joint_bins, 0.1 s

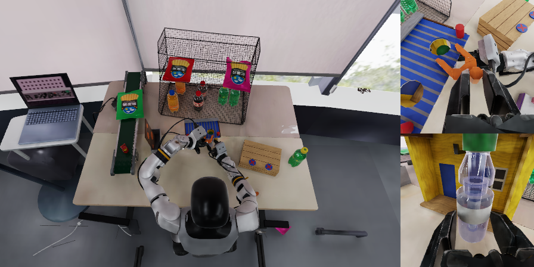R joints -43 -18 42 49 39 -20 9, 441 -37 46, 85 51 -15, 52 -85 1, 40. L joints -81 47 -55 12 -67 48 -26, 376 -5 168, 34 -71 -61, -89 -46 4, 15. Camera -146 44 1126, 51 -2 -86, -1 -100 2

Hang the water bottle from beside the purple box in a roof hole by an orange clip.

125 131 127 140 129 120 135 0 128 128 128 128 128 128 128 0
